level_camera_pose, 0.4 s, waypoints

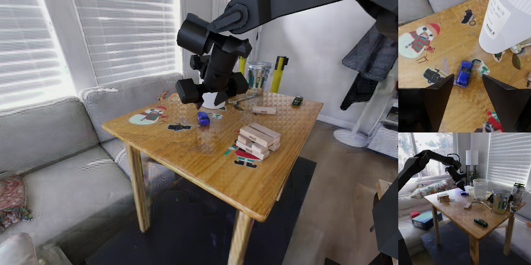R 24 206 497, -18 87 46, 92 -2 40, 54. Camera 264, 0 52 86, 100 0 0
R506552374482587546592498540054

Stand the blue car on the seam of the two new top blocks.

R504552375483584551596502529055
